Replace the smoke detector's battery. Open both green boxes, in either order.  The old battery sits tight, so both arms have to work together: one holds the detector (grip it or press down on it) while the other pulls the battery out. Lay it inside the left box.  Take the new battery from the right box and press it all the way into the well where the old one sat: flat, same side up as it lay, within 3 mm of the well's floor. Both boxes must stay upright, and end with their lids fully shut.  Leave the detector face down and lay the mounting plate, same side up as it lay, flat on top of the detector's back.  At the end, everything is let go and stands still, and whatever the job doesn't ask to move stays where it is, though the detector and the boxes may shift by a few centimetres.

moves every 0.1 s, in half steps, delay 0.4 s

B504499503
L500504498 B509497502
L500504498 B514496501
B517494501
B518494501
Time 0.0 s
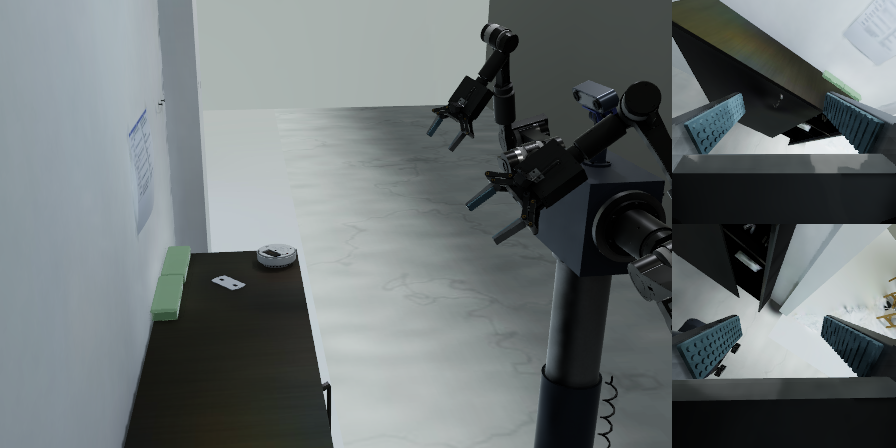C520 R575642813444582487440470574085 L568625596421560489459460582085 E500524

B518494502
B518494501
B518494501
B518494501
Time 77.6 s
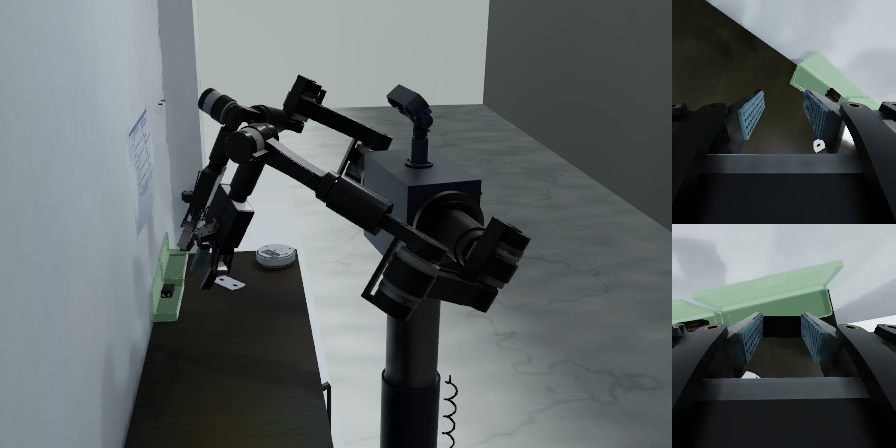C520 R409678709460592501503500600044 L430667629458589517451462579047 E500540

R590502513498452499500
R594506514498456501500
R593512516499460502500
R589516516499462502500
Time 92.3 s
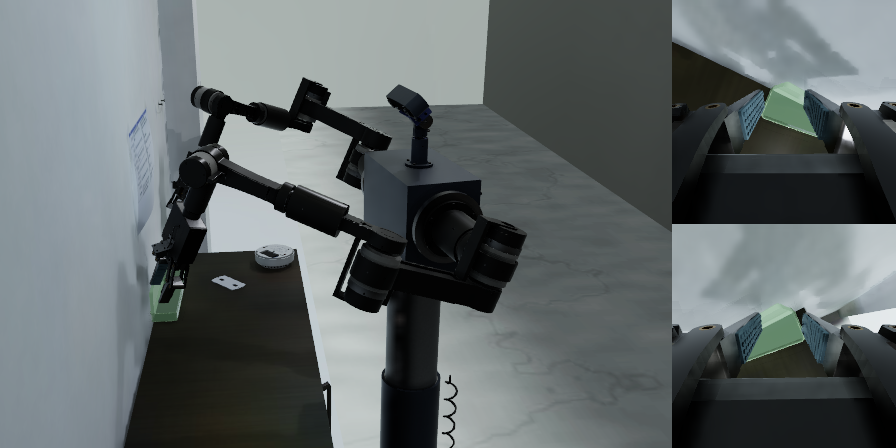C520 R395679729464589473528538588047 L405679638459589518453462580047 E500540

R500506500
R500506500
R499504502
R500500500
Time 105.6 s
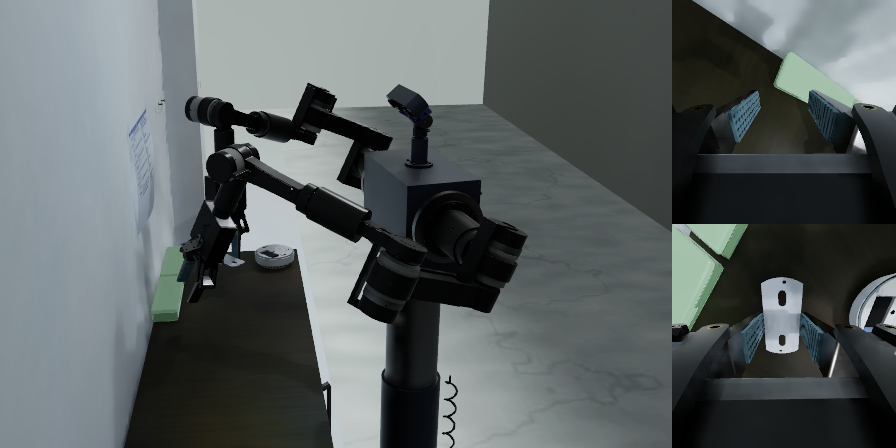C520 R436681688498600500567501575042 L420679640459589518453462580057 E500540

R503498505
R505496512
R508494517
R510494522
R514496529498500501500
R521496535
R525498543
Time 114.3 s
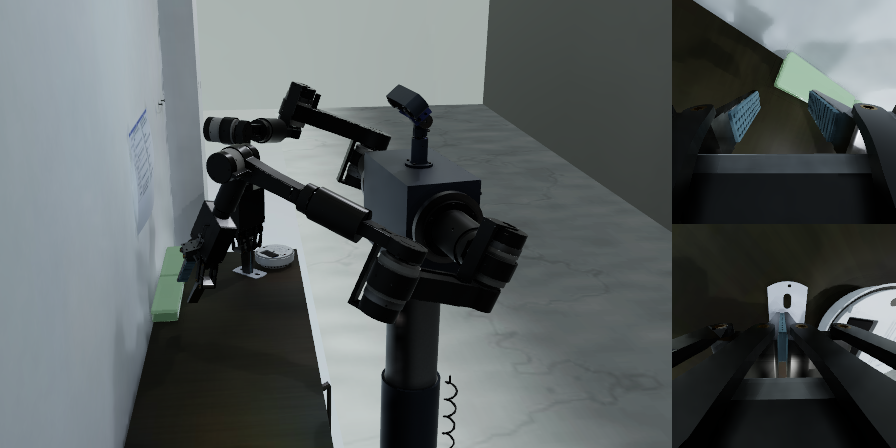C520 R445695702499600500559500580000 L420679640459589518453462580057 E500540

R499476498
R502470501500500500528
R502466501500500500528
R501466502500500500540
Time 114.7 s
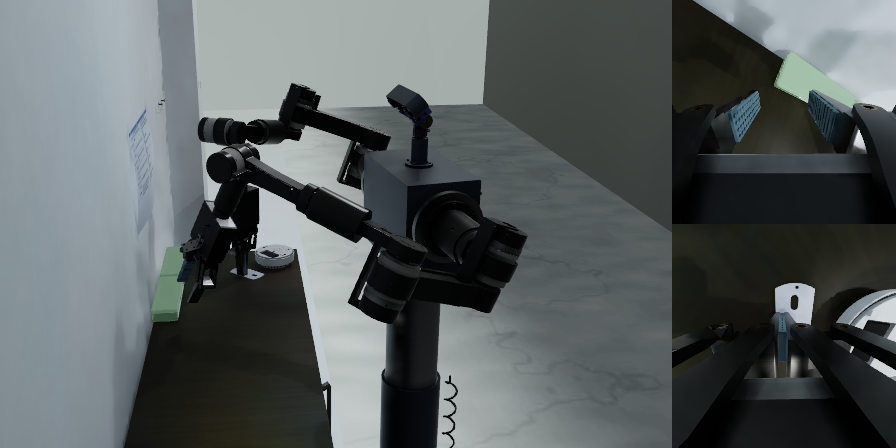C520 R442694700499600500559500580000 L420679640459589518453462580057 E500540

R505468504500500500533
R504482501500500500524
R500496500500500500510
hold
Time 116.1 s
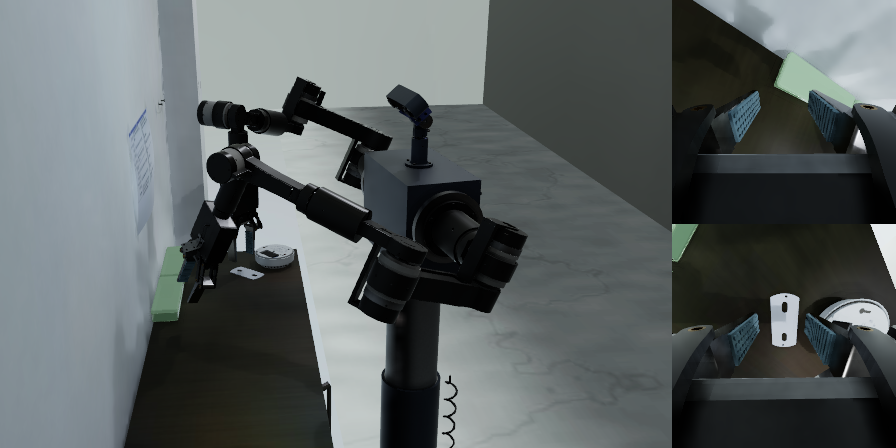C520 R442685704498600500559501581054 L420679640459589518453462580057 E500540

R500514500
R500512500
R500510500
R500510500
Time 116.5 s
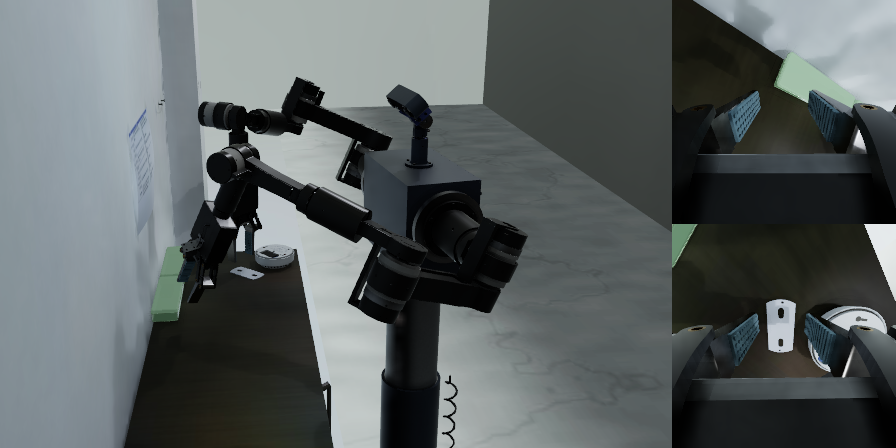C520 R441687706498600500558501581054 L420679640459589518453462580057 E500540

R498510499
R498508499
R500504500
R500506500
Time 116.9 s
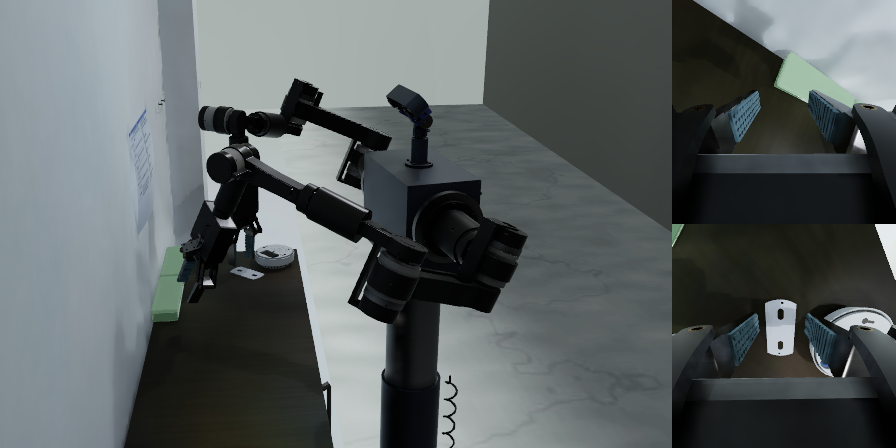C520 R441690706498600500558501581054 L420679640459589518453462580057 E500540

R500506500
R500506500
R500506500
R500506500
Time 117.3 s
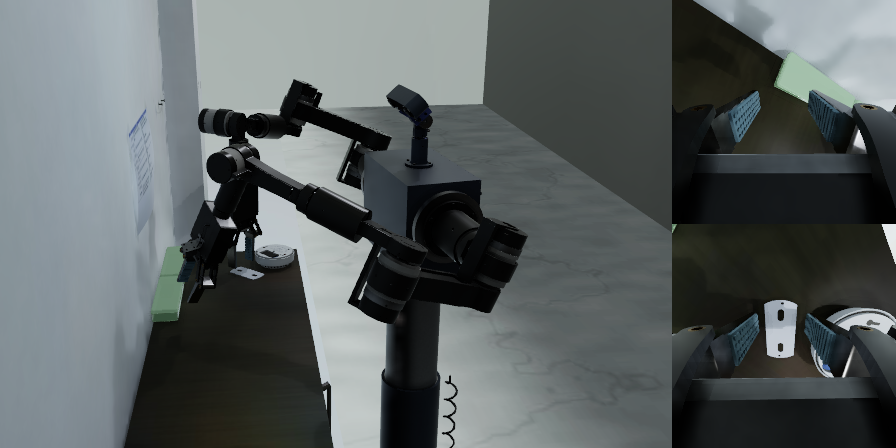C520 R441691706498600500558501581054 L420679640459589518453462580057 E500540

R500504500
R500504500
R500506500
R500506500
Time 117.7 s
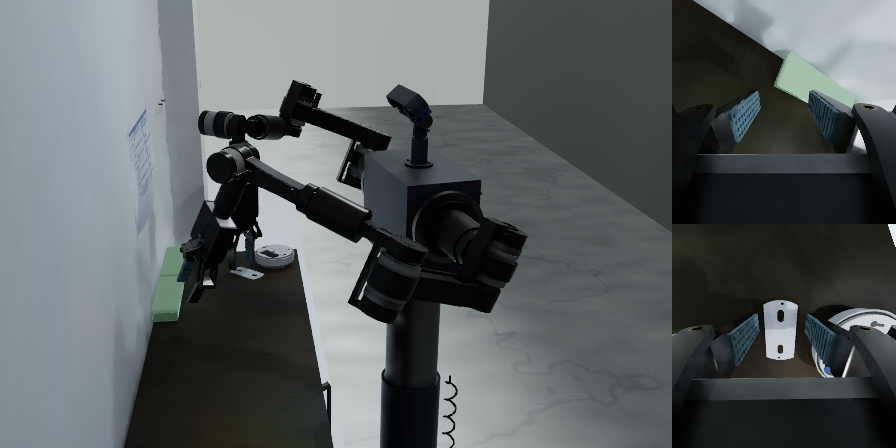C520 R441692706498600500558501581054 L420679640459589518453462580057 E500540

R498504499
R500504500
R500506500
R500506500
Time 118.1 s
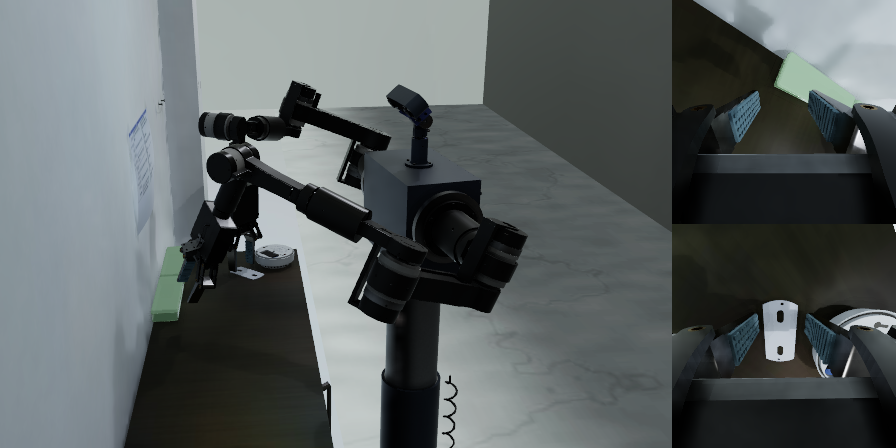C520 R441693706498600500558501581054 L420679640459589518453462580057 E500540

hold
hold
hold
hold
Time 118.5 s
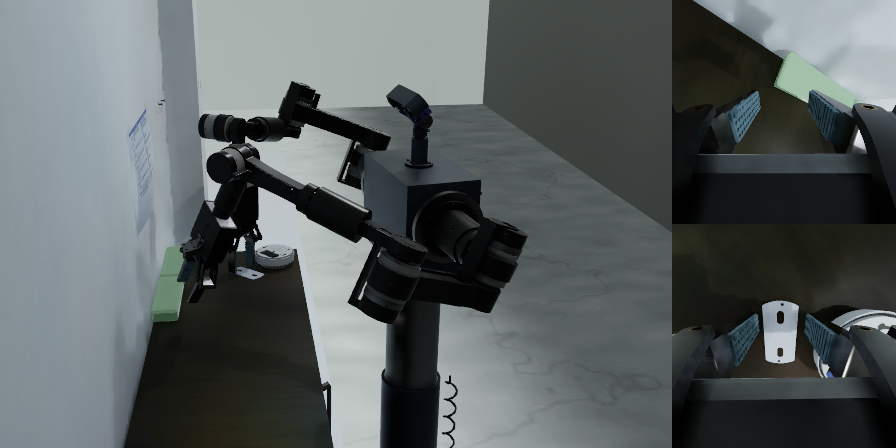C520 R441694706498600500558501581054 L420679640459589518453462580057 E500540

hold
R500502500
R500504500
R500506500
R500506500
R500506500
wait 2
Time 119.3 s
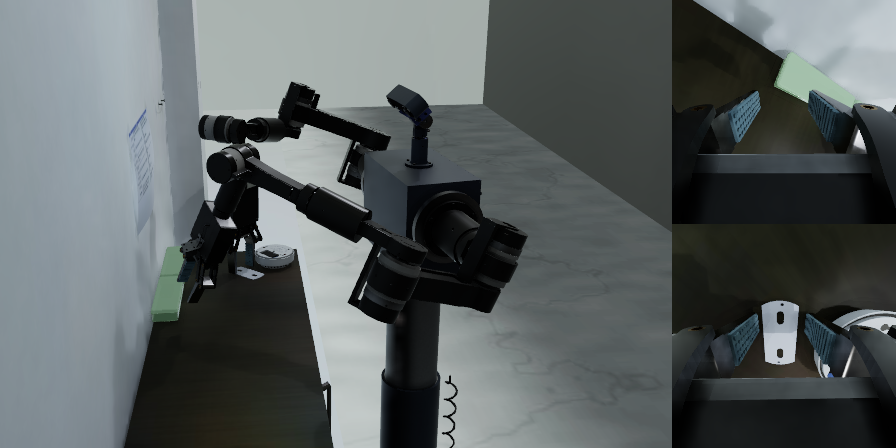C520 R441695706498600500558501581054 L420679640459589518453462580057 E500540

R500504500
R500506500
R500506500
R500500500
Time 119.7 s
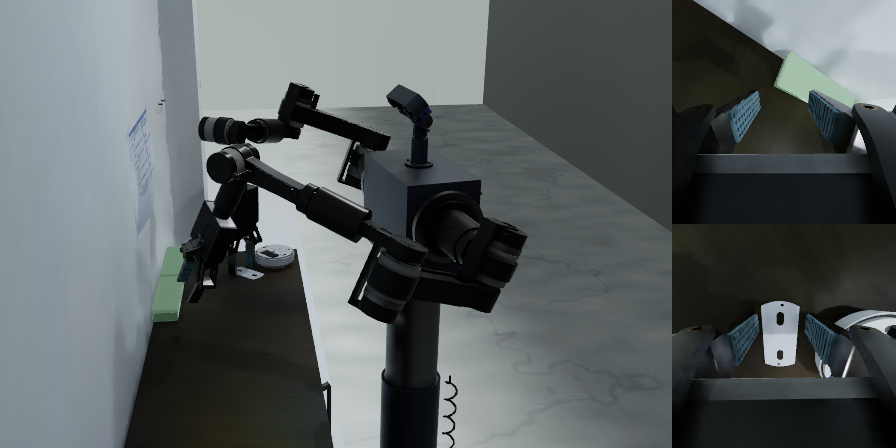C520 R441695706498600500558501581054 L420679640459589518453462580057 E500540

hold
hold
R500498500
R500496500
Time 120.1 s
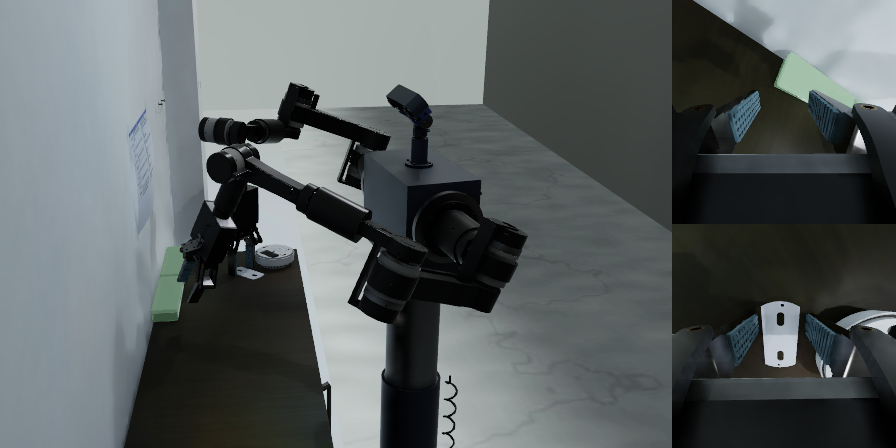C520 R441696706498600500558501581055 L420679640459589518453462580057 E500540

hold
R500500500500500500495
R500500500500500500495
R500500500500500500495
R500500500500500500495
R501500498500500500495
R500500500500500500495
R500500500500500500495
R500500500500500500495
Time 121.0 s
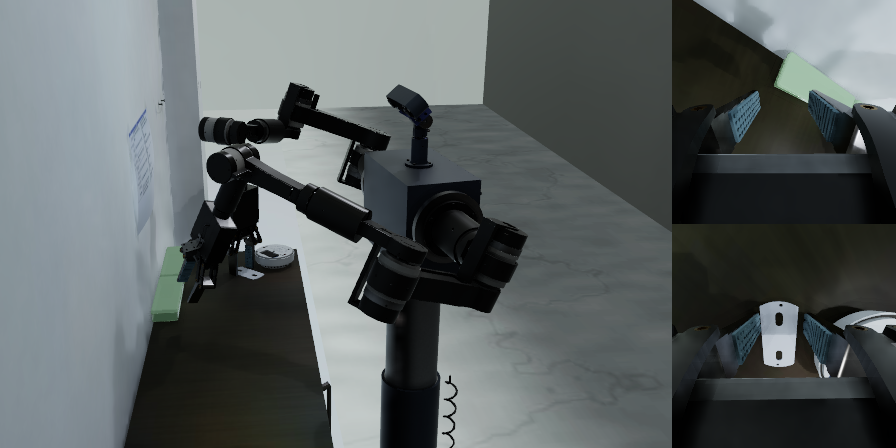C520 R441696706498600500558501581049 L420679640459589518453462580057 E500540

R500500500500500500495
R501500498500500500495
R500500500500500500495
R500502500500500500495
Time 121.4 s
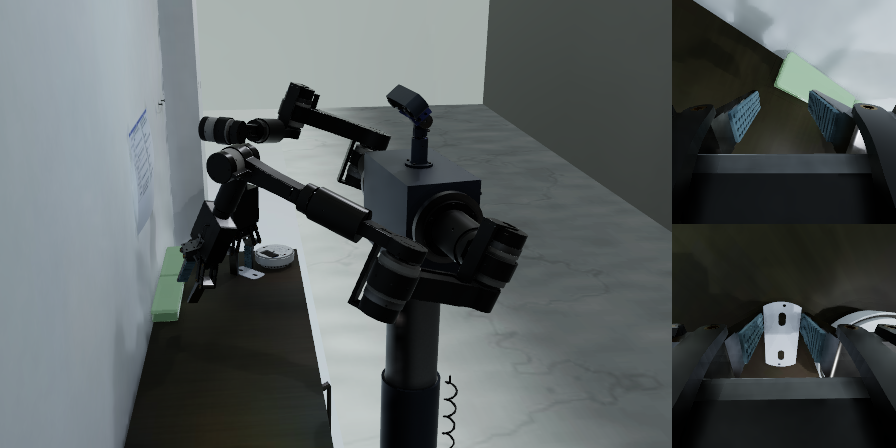C520 R441695706498600500558501581043 L420679640459589518453462580057 E500540

R500502500500500500495
R500500500500500500495
R500500500500500500495
R500486500500500500507
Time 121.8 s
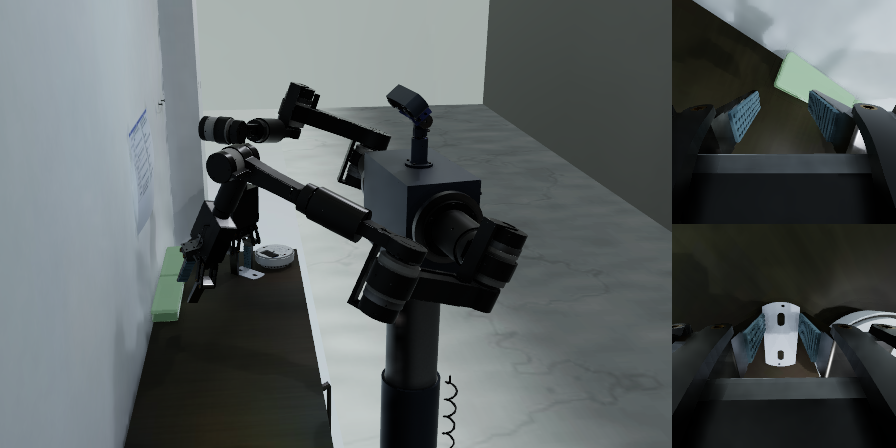C520 R441695706498600500558501581039 L420679640459589518453462580057 E500540

R500472500
R500438500
R501404498
R502440499
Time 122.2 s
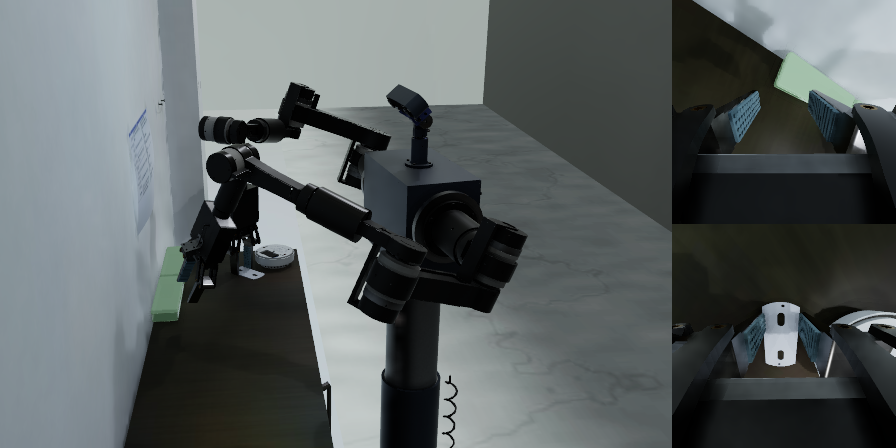C520 R441695706498600500559501581039 L420679640459589518453462580057 E500540

R502486499
hold
hold
hold
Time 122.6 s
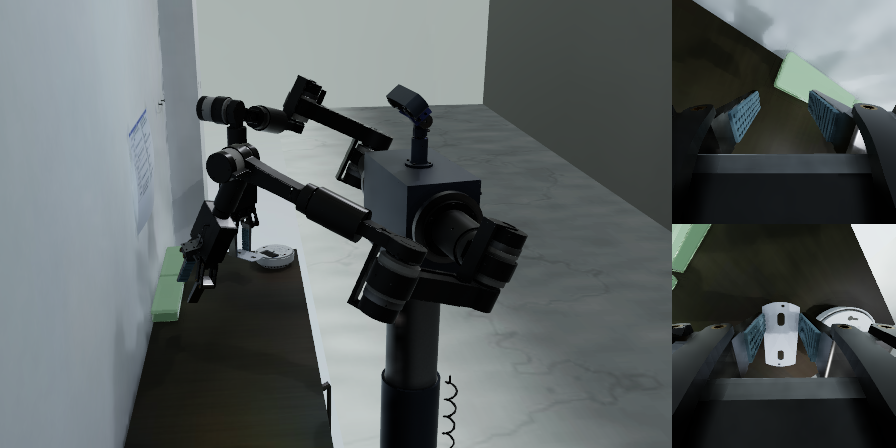C520 R441682706498600500559501581039 L420679640459589518453462580057 E500540

hold
R505502506501502498500
R512502516501504498500
R524502530500506500500
R535504544499510502500
R541508552500510500500
R545510553500510500500
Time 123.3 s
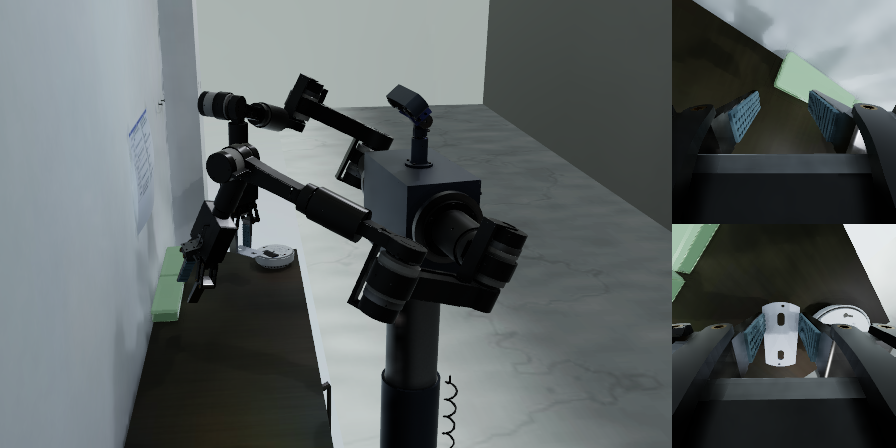C520 R442681707498600500560501580039 L420679640459589518453462580057 E500540

R545512551500510500500
R535510542500508500500
R522508525
R508504509
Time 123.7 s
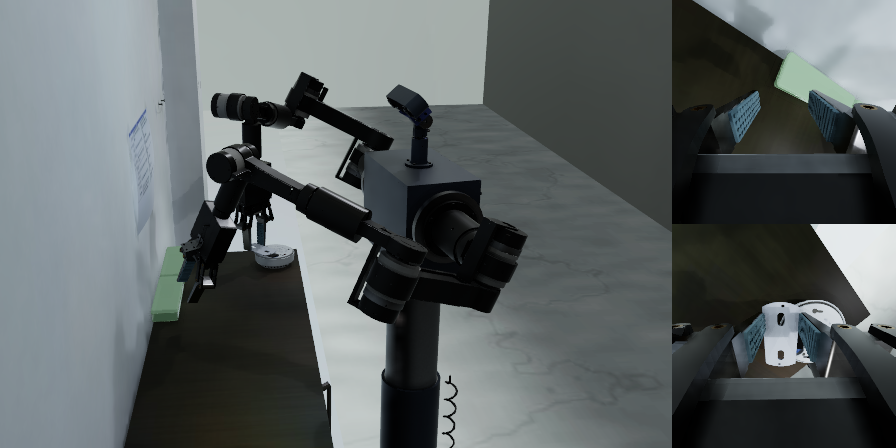C520 R452683718499600501566500575039 L420679640459589518453462580057 E500540

hold
hold
hold
hold
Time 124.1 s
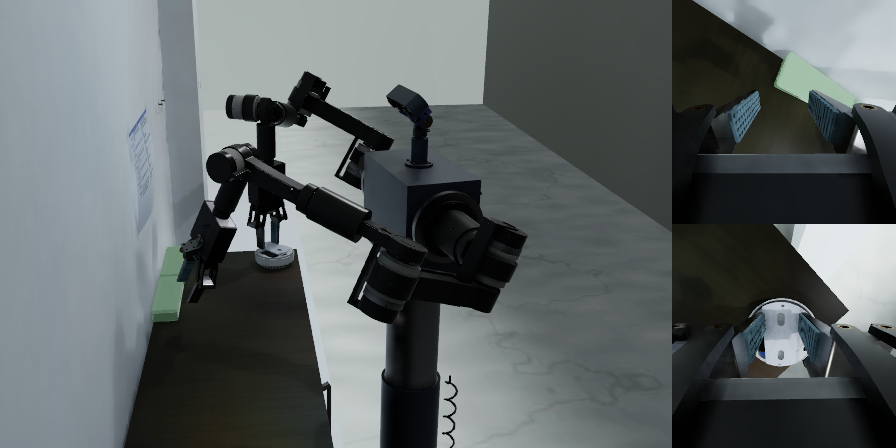C520 R457685724499600502568500573039 L420679640459589518453462580057 E500540

R500502500
R500504500
R500504500
R502506501
R500506500
R501504498
R500504500
R500506500
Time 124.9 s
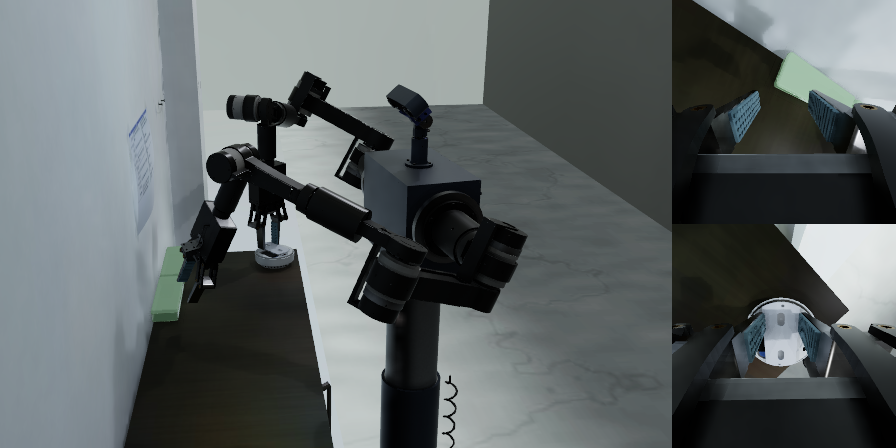C520 R457685724498600501568500573039 L420679640459589518453462580057 E500540

R500506500
R500504500
R500504500
R500506500
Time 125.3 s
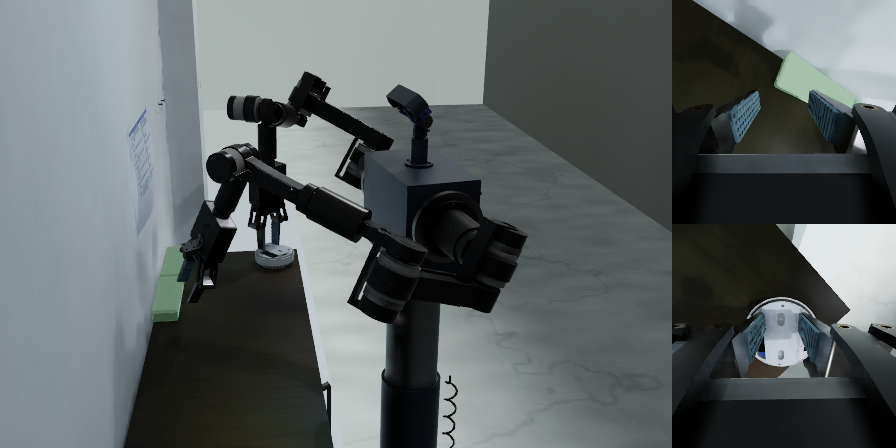C520 R457686724498600501568500573039 L420679640459589518453462580057 E500540

R502506501
R500500500
R500500500
hold
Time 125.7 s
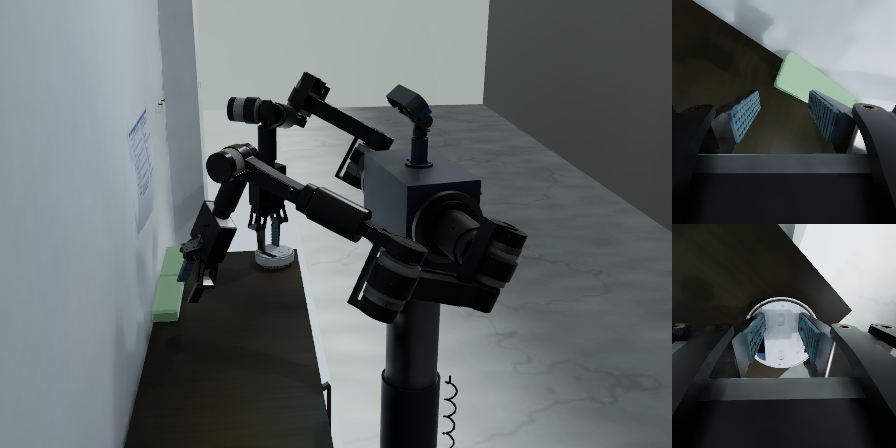C520 R457687724498600501568501573039 L420679640459589518453462580057 E500540

R500500500
R500498500
hold
R500500500500500500516
R500498500500500500516
R502498501500500500513
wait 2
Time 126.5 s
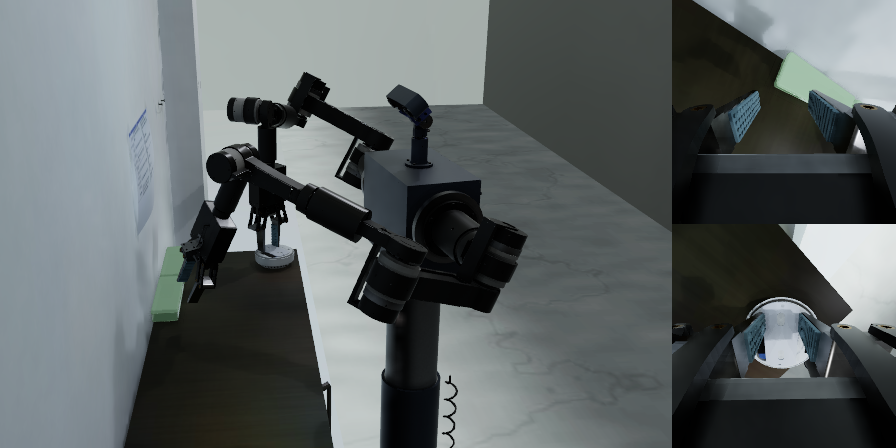C520 R457687724498600501569501573041 L420679640459589518453462580057 E500540

hold
hold
R500488500
R500476500
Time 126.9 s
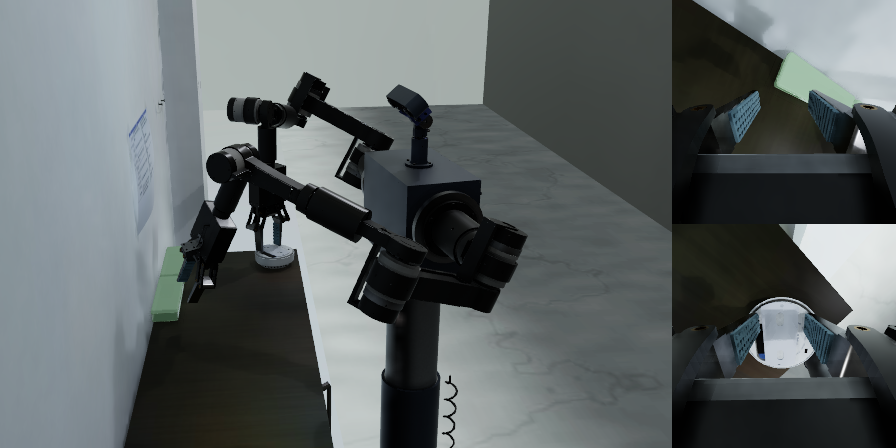C520 R457687724498600501569501573052 L420679640459589518453462580057 E500540

R502450509500500500533
R504426516500500500533
R507416533500500500524
R508414548500500500507
R506450529
R502488507
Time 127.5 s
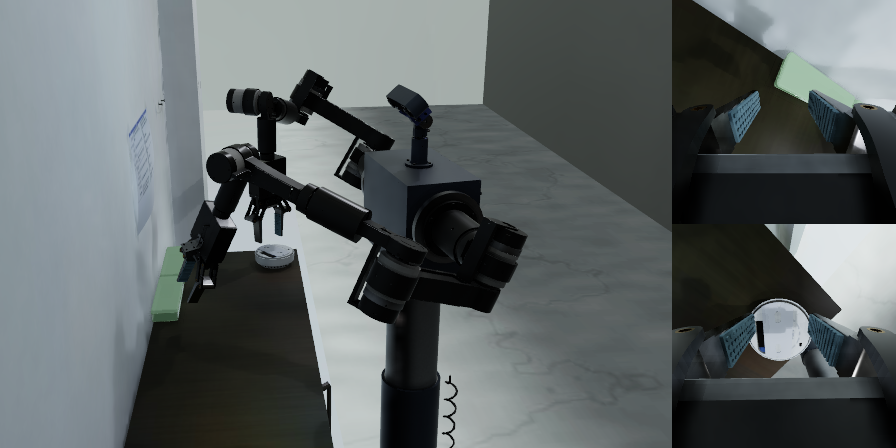C520 R457677726499600501569500573078 L420679640459589518453462580057 E500540

hold
hold
hold
hold
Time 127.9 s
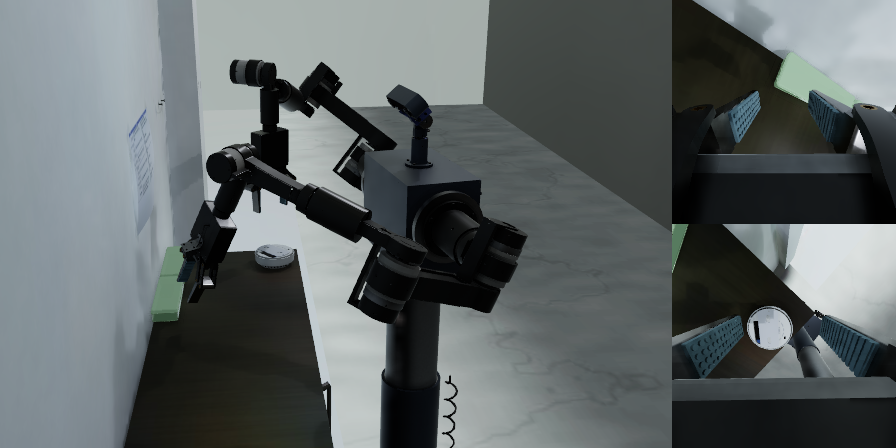C520 R458665732498600501569501573083 L420679640459589518453462580057 E500540

hold
hold
hold
hold
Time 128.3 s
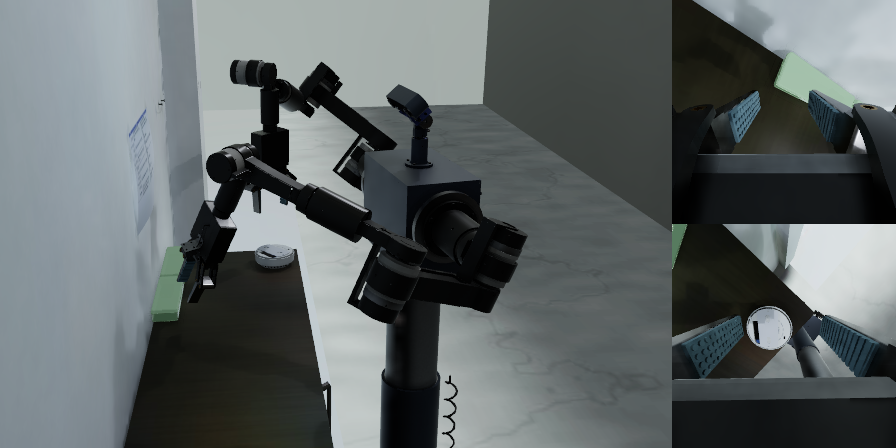C520 R459665732498600501569500573083 L420679640459589518453462580057 E500540

hold
hold
hold
hold
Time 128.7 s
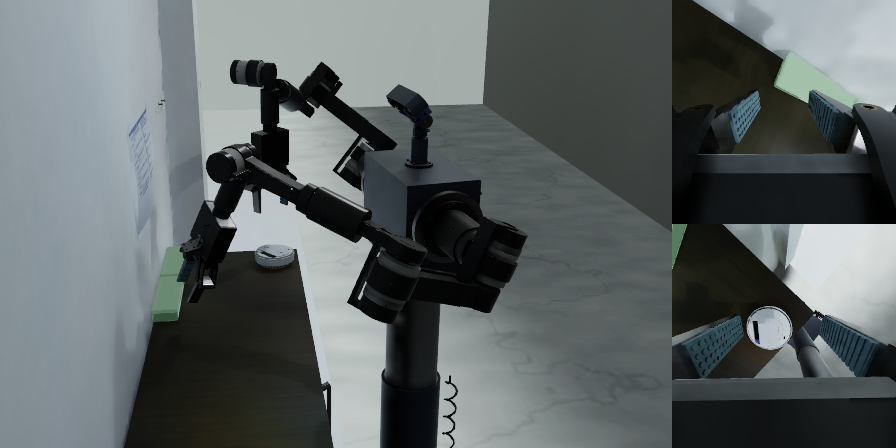C520 R459665732498600501569500573083 L420679640459589518453462580057 E500540

hold
hold
hold
hold
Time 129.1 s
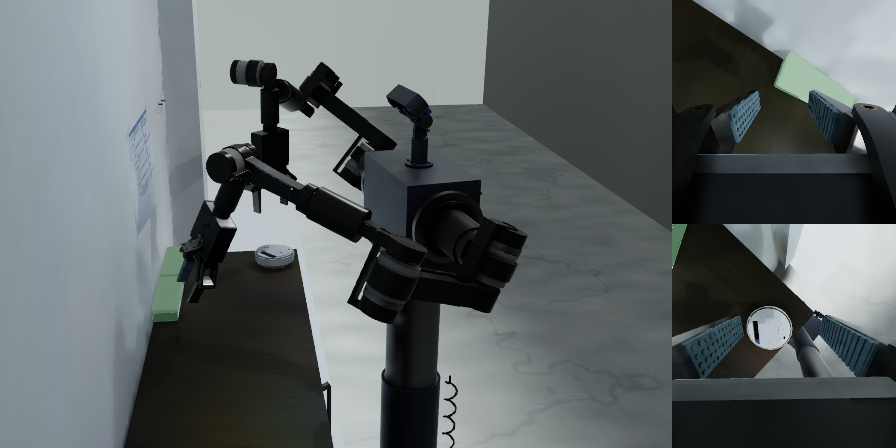C520 R459665732498600501569500573083 L420679640459589518453462580057 E500540

done
